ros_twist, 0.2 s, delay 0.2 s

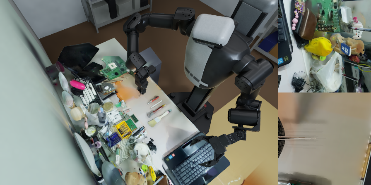R 326 -217 41, -1 0 -100, -22 98 0, 6. L 380 337 194, 78 -22 -58, -27 -96 0, 92. Camera 701 301 1085, -30 -43 -85, -82 57 0

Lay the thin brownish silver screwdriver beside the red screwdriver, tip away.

right_twist: {linear: {x: 0.000, y: 0.002, z: 0.003}, angular: {x: 0.00, y: 0.00, z: 0.00}}
right_gripper: {position: 0.000}
left_twist: {linear: {x: 0.000, y: 0.000, z: 0.000}, angular: {x: 0.00, y: 0.00, z: 0.00}}
left_gripper: {position: 0.092}
